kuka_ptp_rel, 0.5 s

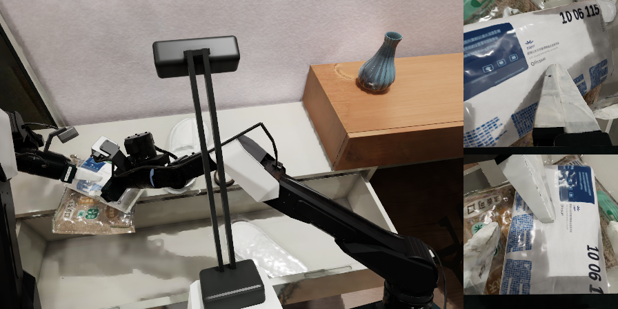R joints 60 149 -129 -12 -13 -27, 390 244 362, 50 74 -46, 83 -56 0, 101. L joints 12 116 -104 62 -56 68, 400 272 355, -3 -77 -63, -73 -41 54, 0. Camera -119 29 987, 63 -14 -77, -22 -97 0

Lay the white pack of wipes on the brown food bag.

R: PTP_REL {A1 0.85, A2 -14.19, A3 28.69, A4 -13.48, A5 -1.36, A6 -0.08}
L: PTP_REL {A1 2.25, A2 -0.36, A3 -7.09, A4 10.22, A5 -0.41, A6 3.35}
